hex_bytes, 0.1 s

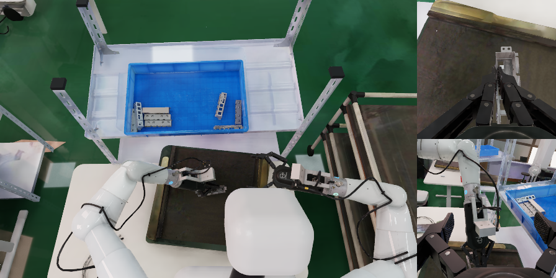R 125 824 332, -97 9 23, 21 -18 96, 99. L 31 1126 380, 67 73 11, 14 3 -99, 2. Camera 1363, -1 88 48, 100 1 0

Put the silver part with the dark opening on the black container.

8008008008008008000007AC86D87B7D37FD82DFFF
